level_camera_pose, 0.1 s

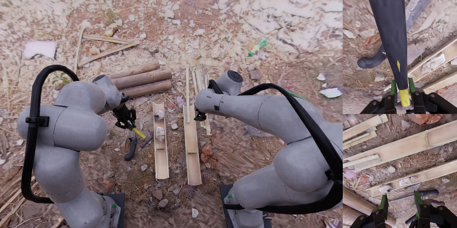R 121 936 570, -34 94 7, -19 0 -98, 52. L -236 1044 553, 32 90 -28, 65 0 76, 25. Camera 1194, -1 85 52, 100 1 0
R530734393466594507481500402052 L441761388532590472565500576025

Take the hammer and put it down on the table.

R533734392467594506481500402052 L426762384525591466581500559000
